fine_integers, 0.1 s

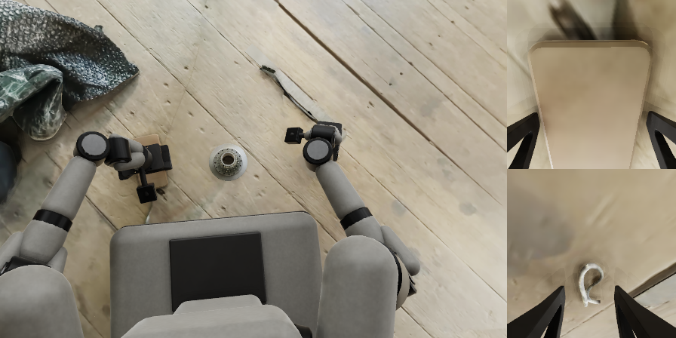R 369 -324 22, -9 -29 -95, 96 -30 -1, 42. L 357 178 13, -1 0 -100, -16 99 0, 89. Camera 147 -33 971, 19 -8 -98, -8 -99 6
36853,-32358,2166,23680,17467,-3705,4151,35681,17838,1344,2445,-31197,27,8920

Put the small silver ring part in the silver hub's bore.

37213,-32305,1597,23722,17485,-3537,4154,35791,17755,2042,2407,-31244,87,9000
